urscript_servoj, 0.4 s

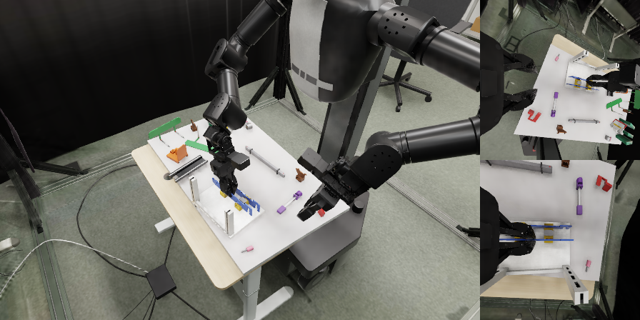R joints -45 -17 76 -80 13 46 59, 399 5 54, -4 23 -97, 99 16 0, 4. L joints -36 88 -69 -128 39 35 -24, 300 270 172, 15 -40 -91, -94 -34 0, 41. Camera 788 645 964, -40 -59 -70, -83 56 0
servoj([-0.7870, -0.2894, 1.3248, -1.4043, 0.2276, 0.7963, 1.0281]) # right
rq_move(244) # right
servoj([-0.6313, 1.5284, -1.1982, -2.2398, 0.6772, 0.6103, -0.4190]) # left
rq_move(141) # left

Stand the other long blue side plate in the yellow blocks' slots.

servoj([-0.7812, -0.2813, 1.3273, -1.3799, 0.2280, 0.7792, 1.0184]) # right
rq_move(255) # right
rq_move(140) # left
